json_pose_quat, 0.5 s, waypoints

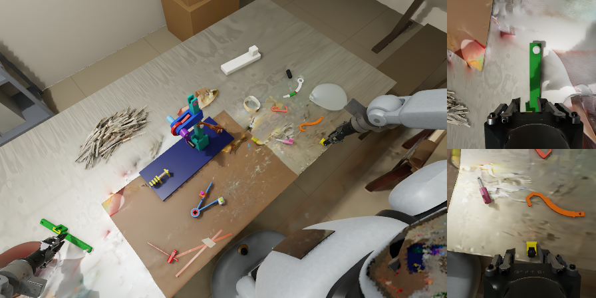R 291 -517 58, 26 8 -96, 26 -97 -1, 42. L 525 575 46, 45 -27 -85, -45 76 -48, 30. Camera 138 129 960, 36 -24 -90, -55 -83 0
{"right": {"position": [0.291, -0.517, 0.058], "rotation": [0.024, -0.983, -0.126, -0.133], "gripper": 0.042}, "left": {"position": [0.525, 0.575, 0.046], "rotation": [0.184, -0.283, 0.919, -0.202], "gripper": 0.030}}

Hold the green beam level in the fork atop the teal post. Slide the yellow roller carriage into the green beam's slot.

{"right": {"position": [0.285, -0.527, 0.052], "rotation": [0.019, -0.983, -0.129, -0.127], "gripper": 0.043}, "left": {"position": [0.523, 0.590, 0.041], "rotation": [0.188, -0.285, 0.917, -0.208], "gripper": 0.031}}
